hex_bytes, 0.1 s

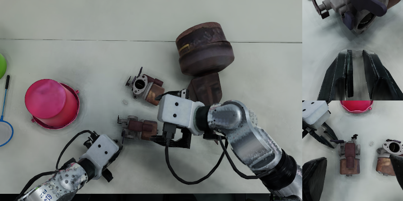R 30 579 97, -75 65 11, 15 0 99, 79. L -64 711 50, 54 66 52, 71 -1 -71, 16. Camera 721, 3 97 23, 100 -3 0

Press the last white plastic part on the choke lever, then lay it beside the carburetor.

800800800800800800000800800800800800800ADE
